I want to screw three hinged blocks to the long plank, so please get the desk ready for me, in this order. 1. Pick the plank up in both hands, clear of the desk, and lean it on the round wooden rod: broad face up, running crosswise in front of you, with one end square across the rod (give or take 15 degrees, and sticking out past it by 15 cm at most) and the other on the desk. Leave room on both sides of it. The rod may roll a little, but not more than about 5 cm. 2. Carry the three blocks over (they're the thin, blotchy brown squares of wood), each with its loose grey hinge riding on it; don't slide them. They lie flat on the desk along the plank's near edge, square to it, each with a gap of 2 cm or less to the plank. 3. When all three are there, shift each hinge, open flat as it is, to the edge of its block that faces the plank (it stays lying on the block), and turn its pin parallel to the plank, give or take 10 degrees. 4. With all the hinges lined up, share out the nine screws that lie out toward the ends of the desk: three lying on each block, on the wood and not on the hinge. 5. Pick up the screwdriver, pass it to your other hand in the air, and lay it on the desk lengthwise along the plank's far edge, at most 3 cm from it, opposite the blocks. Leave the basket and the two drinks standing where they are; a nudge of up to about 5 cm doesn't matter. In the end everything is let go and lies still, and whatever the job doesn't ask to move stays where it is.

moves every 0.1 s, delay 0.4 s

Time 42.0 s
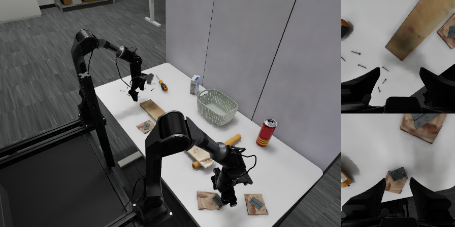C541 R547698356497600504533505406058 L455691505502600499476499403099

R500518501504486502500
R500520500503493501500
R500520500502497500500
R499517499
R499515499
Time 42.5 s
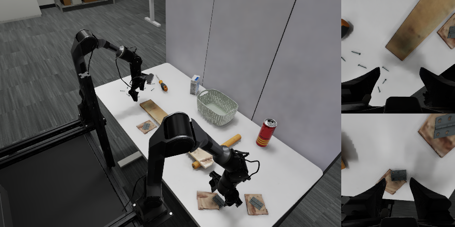C541 R547700355493599508560511421058 L455691505502600499476499403099

R499513500
R498513500
R498509499
R498508500
R498507500500500500483
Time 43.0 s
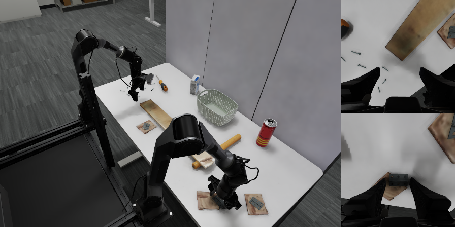C541 R547706356492599509564512424058 L455691505502600499476499403099

R498507499500500501483
R497507499500500501491
R497507499500500501495
R497501499500500501495
R498495499500500501495
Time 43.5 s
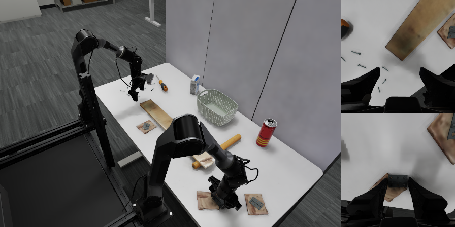C541 R548707356493599510564512424048 L455691505502600499476499403099

R498482499500500501505
R500469500
R501472500
R502483500
R501492499
R501495499
R502495499
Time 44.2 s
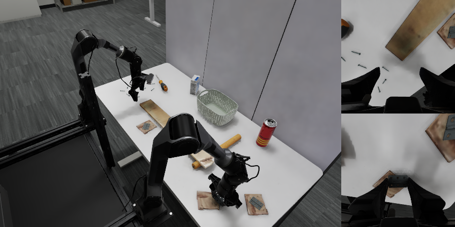C541 R547702356493599510564512424045 L455691505502600499476499403099

R502495500
R501496500
R501498500
hold
hold
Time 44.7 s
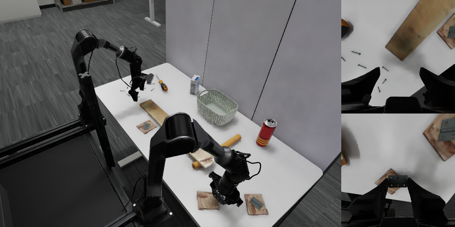C541 R547700356492599510564513424045 L455691505502600499476499403099

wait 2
R498500500500503500500
R497500500499505499500
R494500500498511498500
R491502500497516497500
R489503500496520496500
R490503501496521495500
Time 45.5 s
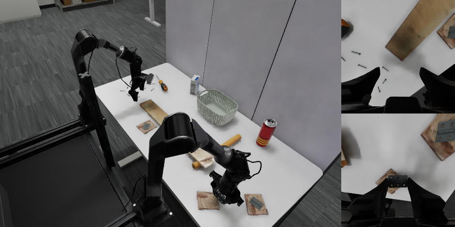C541 R548699356493599510563512423045 L455691505502600499476499403099

R490502501496522494500
R490502501496522494500
R490503501497523494500
R491503501497523493500
R491503502498522493500
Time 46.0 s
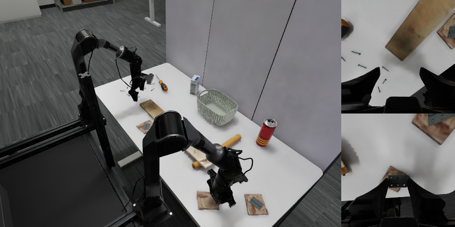C541 R543698355498600506542506410045 L455691505502600499476499403099

R491502502498522492500
R491502502499522492500
R491502501499522492500
R493512501500515494500
R495522501500509496500
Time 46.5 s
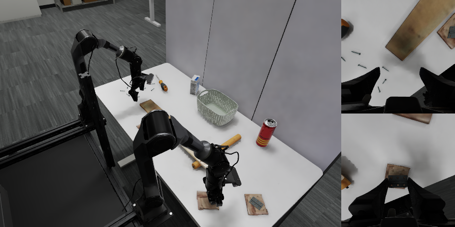C541 R539699356506600500511499401045 L455691505502600499476499403099

R498523502500503498500
R498520502
R498516502
R497514502
R497509502
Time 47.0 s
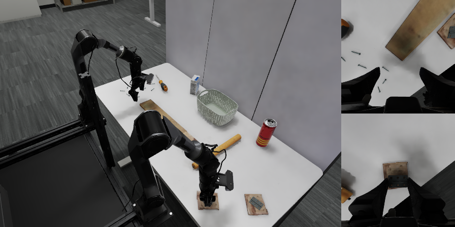C541 R536702355514599495487497401045 L455691505502600499476499403099

R497505502
R497504501501499501514
R497504502501499501511
R497500502501499500506
R497495502
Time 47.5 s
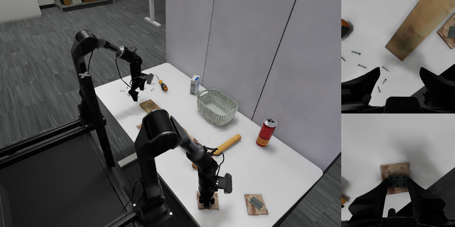C541 R536706356515599494486496401045 L455691505502600499476499403099

R498483501500499501534
R498473501500499501534
R498467501500499501521
R498466502
R498478502
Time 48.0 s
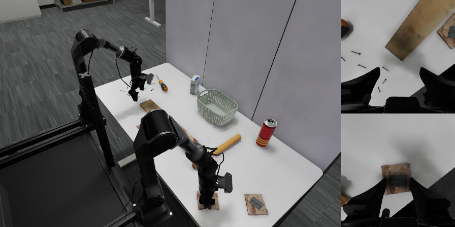C541 R537704356516599495487497401063 L455691505502600499476499403099

R497490502
R497498502
R499500503
R500500503
R500500503
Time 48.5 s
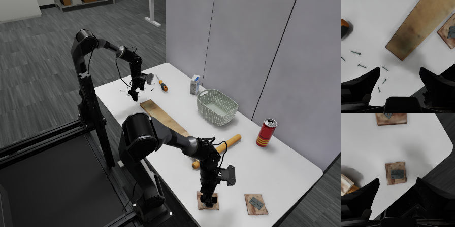C541 R537693355515599494486497401090 L455691505502600499476499403099

R500501503
R500500502
hold
hold
hold
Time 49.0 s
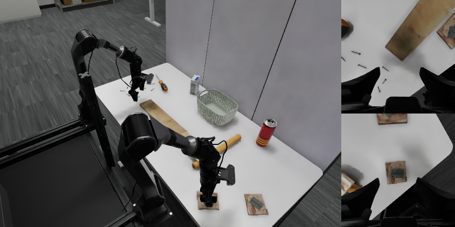C541 R536692356515599495487497401090 L455691505502600499476499403099

R500507500501500503500
R500514500501500505500
R500527500503500510500
R501537500504500512500
R502536501504500509500
R502530500503500505500
R502521499
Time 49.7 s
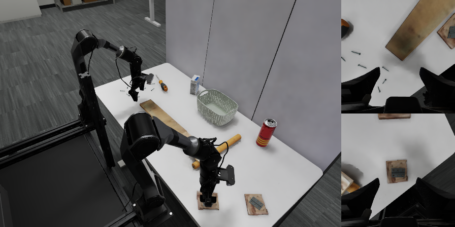C541 R536695356510599496489497401090 L455691505502600499476499403099

R500515498
R498513498
R497512498
R497508497
R496505497
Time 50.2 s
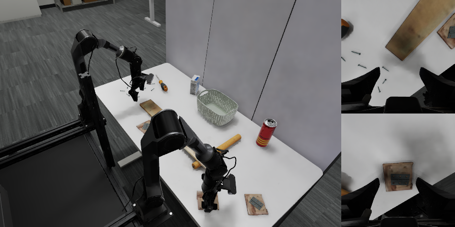C541 R536706357500600500490500401090 L455691505502600499476499403099

R496504497500502501474
R496504497500502501474
R496504497500502501486
R496504497500501501493
R496496498500501501493
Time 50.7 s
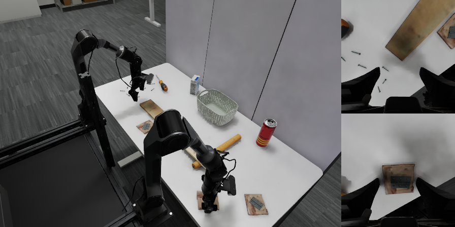C541 R536708357501600500490500400084 L455691505502600499476499403099

R496487499500501501493
R496471501
R496457503
R498466502
R498482501
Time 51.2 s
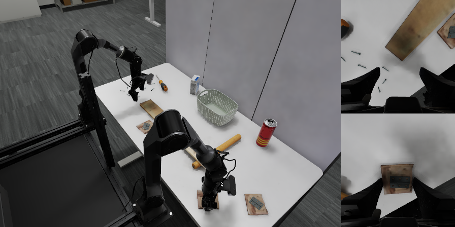C541 R536707357501600501490501401072 L455691505502600499476499403099

R498494501
R500497501
R501497501
R501497501
R501498501
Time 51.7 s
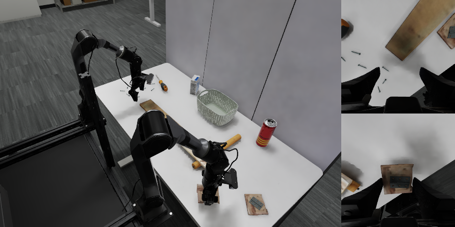C541 R535697357500600500490500401072 L455691505502600499476499403099

hold
hold
hold
hold
R495500507500498500490
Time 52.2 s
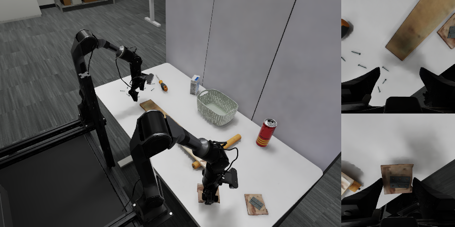C541 R536696358500600500489500401072 L455691505502600499476499403099

R490500514500496500490
R482500524500494500490
R476502530499492501490
R475503528499493501490
R474503528499492501490
R473503529499491501490
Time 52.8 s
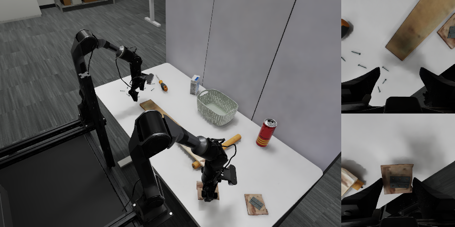C541 R535695361501600501492501400072 L455691505502600499476499403099

R475503528499492501490
R475503528499492501490
R475503529499491500490
R478503528498491500490
R479502530498491500490
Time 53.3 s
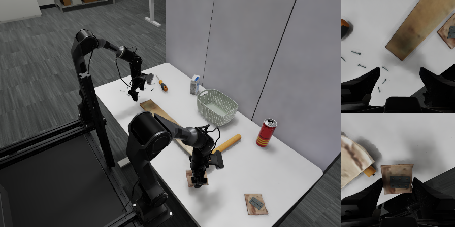C541 R525695375501600502504502400072 L455691505502600499476499403099

R479502532499491500490
R479503529499492500490
R478503529498491500490
R478503531498491500490
R479503530498491500490
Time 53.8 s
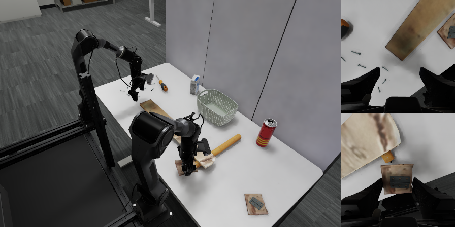C541 R515695389500600502517502401072 L455691505502600499476499403099

R479503530498491500490
R478503531498491500490
R480503529498491500490
R479503529499491499490
R478503530499490499490
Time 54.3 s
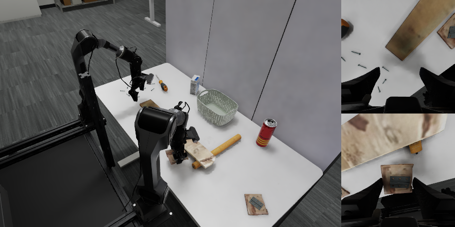C541 R505695402500600502529502404072 L455691505502600499476499403099

R479503528498491499490
R480503530498491499490
R479504531498490499490
R481504529498491499490
R480505529498490499490
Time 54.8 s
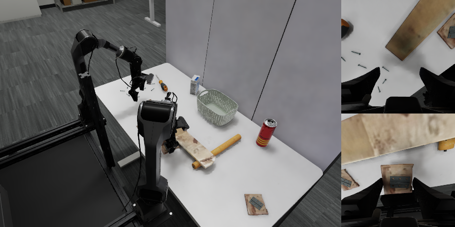C541 R496694416499600503541503409072 L455691505502600499476499403099

R480505530498490499490
R482506528499490499490
R491520522499493499490
R500533516498495499490
R504531509498496499490
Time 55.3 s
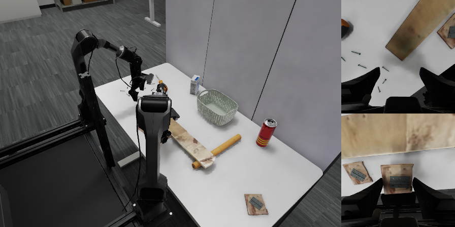C541 R487694430499600502552503415072 L455691505502600499476499403099

R504526507500497499490
R504521505
R505520504
R505520501
R505514498
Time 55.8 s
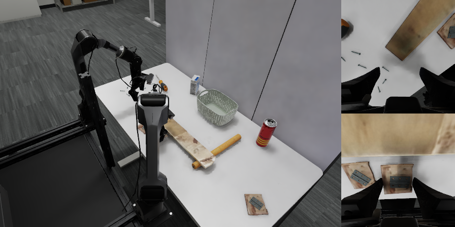C541 R483702436499600499557500418072 L455691505502600499476499403099

R505508497
R505505498500498499514
R505505498500498499513
R504500498500498499509
R504496498
